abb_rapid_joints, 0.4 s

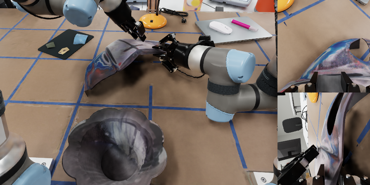R joints 99 -45 134 -245 -57 84, 507 -15 87, 67 65 -34, -33 -15 -93, 22. L joints -97 -115 -111 -25 63 28, 594 51 87, 25 -49 -84, -67 -71 22, 39. Camera -68 11 481, 68 5 -73, 6 -100 -1
T_ROB_R: MoveAbsJ [98.7,-45.4,133.9,-245.4,-56.8,84.0], vmax, fine, tool0;
T_ROB_R: g_MoveTo 22.0;
T_ROB_L: MoveAbsJ [-96.7,-115.3,-111.3,-24.7,62.6,28.4], vmax, fine, tool0;
T_ROB_L: g_MoveTo 38.8;

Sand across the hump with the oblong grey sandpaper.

T_ROB_R: MoveAbsJ [98.7,-45.4,134.0,-245.1,-56.6,83.9], vmax, fine, tool0;
T_ROB_R: g_MoveTo 0.3;
T_ROB_L: MoveAbsJ [-94.2,-113.4,-116.1,-20.3,58.9,30.8], vmax, fine, tool0;
T_ROB_L: g_MoveTo 0.0;
